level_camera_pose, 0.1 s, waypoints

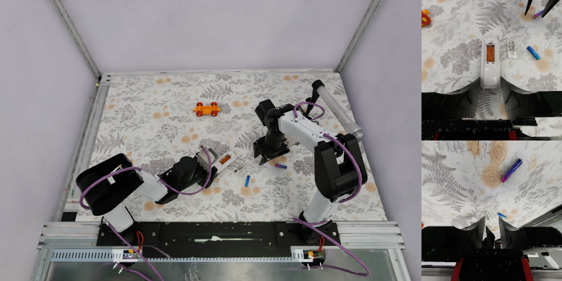R 159 891 436, 1 100 -2, 41 -2 -91, 33. L -20 935 414, 68 44 59, 66 -1 -75, 46. Camera 954, -2 86 50, 100 3 0
R540723359501600498541498409033 L495734354568544559566499425046

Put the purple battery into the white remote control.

R557721357500600498497498400032 L491740351564553556566500425001
